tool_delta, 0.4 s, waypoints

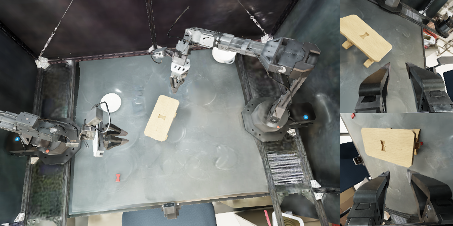R 10 742 347, -27 79 -55, 26 61 75, 29. L -171 717 147, 88 47 4, 26 -41 -87, 26. Camera 923, -1 95 31, 100 2 0

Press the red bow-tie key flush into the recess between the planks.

R514558531557495504499 L464555464524485446499
